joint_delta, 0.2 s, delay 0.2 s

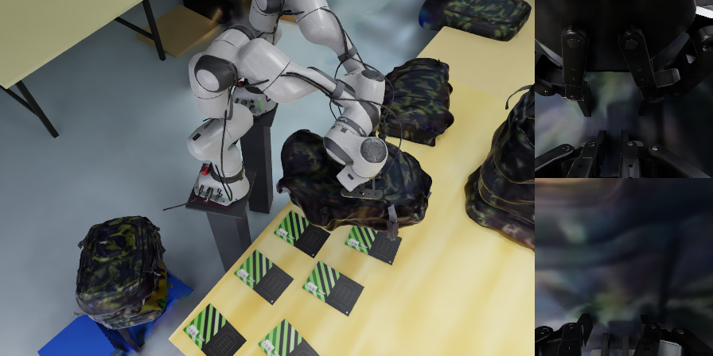R joints -33 -4 20 -130 26 117 57, 480 -268 382, -4 38 -92, -100 -10 0, 49. L joints -24 16 -20 -112 -15 143 53, 477 -235 377, 3 -37 -93, -100 -10 0, 17. Camera 411 -1104 1517, -17 56 -81, 97 24 -4

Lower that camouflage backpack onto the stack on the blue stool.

R507499500488499517503451 L501499500499500501501483
